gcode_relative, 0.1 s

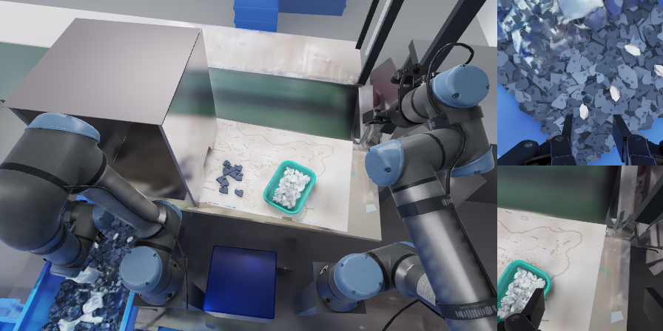R 375 -371 433, 48 -2 -88, -1 -100 1, 88. L 170 598 -48, 0 0 -100, 66 75 0, 37. Camera -147 -7 1035, 52 2 -85, 3 -100 0

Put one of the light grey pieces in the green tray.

T2 G91 G1 X7.3 Y-7.5 Z0.6 A0.0 B0.0 C1.5 S36.9
